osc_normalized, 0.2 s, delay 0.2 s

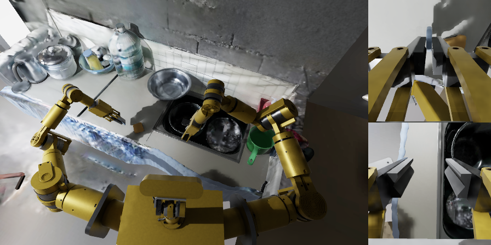R 378 -18 386, 22 24 -94, 93 -34 13, 44. L 539 387 212, 11 -46 -88, 21 -86 47, 8. Camera -154 -31 1330, 54 2 -84, 6 -100 1

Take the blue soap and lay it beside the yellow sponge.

[0.000, 0.000, 0.000, 0.000, 0.000, 0.000, 0.03, 0.001, -0.003, -0.070, 0.000, 0.000, 0.000, 1.00]
